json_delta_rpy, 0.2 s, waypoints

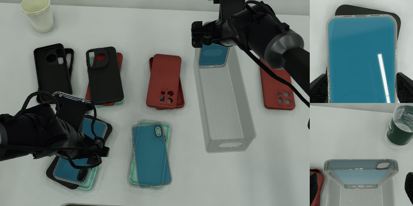R 537 -136 132, 61 8 -79, 13 -99 0, 99. L 272 152 41, 27 -3 -96, -16 -99 -2, 74. Camera 20 -28 691, 50 4 -86, 8 -100 0

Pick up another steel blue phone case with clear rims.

{"right": {"position": {"x": -1.9, "y": -0.1, "z": 0.7}, "grip": 1.00}, "left": {"rotation": {"roll": -0.1, "pitch": 0.0, "yaw": 0.0}, "grip": 0.64}}
